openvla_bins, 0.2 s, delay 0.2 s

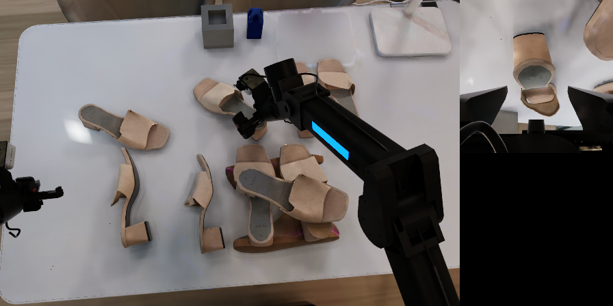R 56 -100 807, -40 -2 92, -75 58 -31, 84. L -370 61 604, -4 -22 97, -99 11 -2, 0. Camera 804, 0 -32 -95

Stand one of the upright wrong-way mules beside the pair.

124 128 137 128 127 127 133 128 128 128 128 128 128 0
